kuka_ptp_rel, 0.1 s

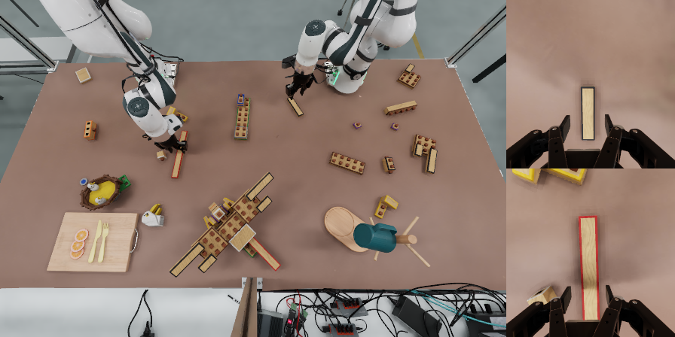R joints 3 14 18 -147 -11 161 -145, 407 -354 35, -1 0 -100, 7 100 0, 60. L joints -44 -13 -29 -171 -16 159 96, 122 233 80, 0 -1 -100, -44 90 -1, 59. Camera 827 28 939, -34 -2 -94, 0 100 -2

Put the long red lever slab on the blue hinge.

R: PTP_REL {A1 0.22, A2 0.45, A3 -0.31, A4 0.01, A5 -0.49, A6 0.43, A7 0.38}
R: GRIP(59.4)
L: PTP_REL {A1 0.00, A2 0.00, A3 0.00, A4 0.00, A5 0.02, A6 0.00, A7 -0.08}
L: GRIP(59.5)
